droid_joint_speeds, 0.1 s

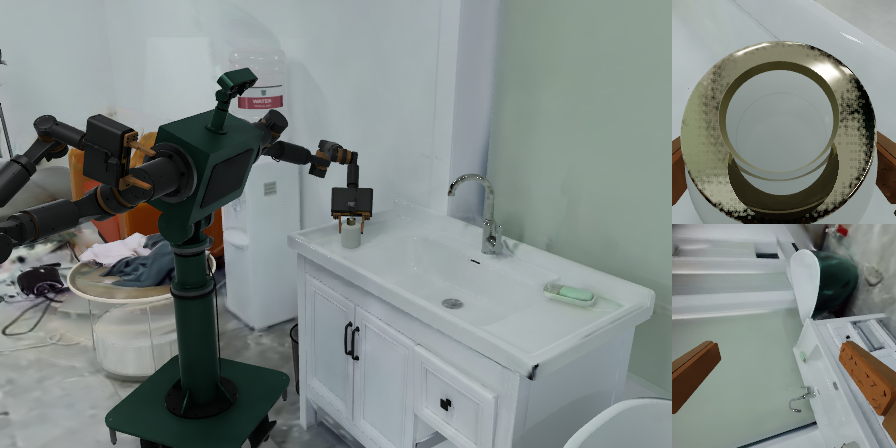R joints 141 4 145 146 99 -92 -29, 261 -503 452, 96 0 -28, -28 2 -96, 72. L joints 21 31 -33 -124 -82 52 18, 445 296 58, 22 -68 -70, -95 -31 1, 65. Base. Camera 1135 -1617 819, -34 88 -34, 93 36 0

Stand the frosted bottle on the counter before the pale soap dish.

[0.00, 0.00, 0.00, 0.00, 0.00, 0.00, 0.00, 0.00, -0.10, 0.00, -0.04, -0.03, -0.09, 0.12, -0.05, 0.18, 0.000, 0.000, 0.00]
